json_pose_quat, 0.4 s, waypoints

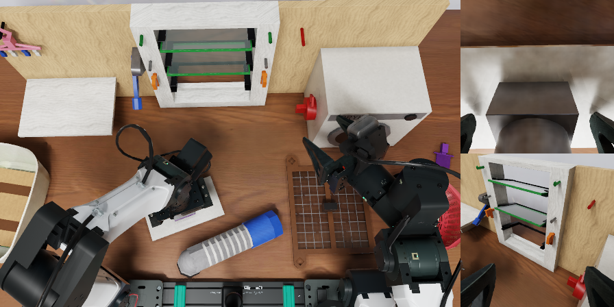R 265 -155 302, 82 54 -20, 55 -84 1, 68. L 195 119 25, 0 0 -100, 35 -94 0, 90. Camera 13 8 914, 33 0 -94, 0 -100 0
{"right": {"position": [0.265, -0.155, 0.302], "rotation": [0.179, -0.743, -0.224, -0.605], "gripper": 0.068}, "left": {"position": [0.195, 0.119, 0.025], "rotation": [0.001, -0.984, -0.177, -0.002], "gripper": 0.090}}

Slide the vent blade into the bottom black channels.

{"right": {"rotation": [0.179, -0.742, -0.224, -0.606]}, "left": {"rotation": [0.000, -0.984, -0.177, -0.001], "gripper": 0.027}}
